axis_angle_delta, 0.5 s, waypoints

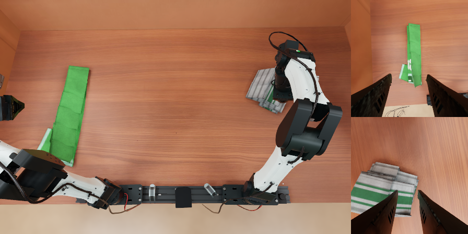R 360 -395 100, -8 -38 -92, -97 24 -1, 40. L 257 513 288, 45 -4 -89, -7 -100 1, 62. Camera 12 12 890, 32 1 -95, 0 -100 -1

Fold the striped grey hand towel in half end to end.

right position: -0.5 2.2 -1.7; rotation: 0.43 -0.76 -0.48 18.4; gripper: 3.6
left position: 0.0 0.0 0.0; rotation: 0.85 0.53 0.00 0.1; gripper: 6.2
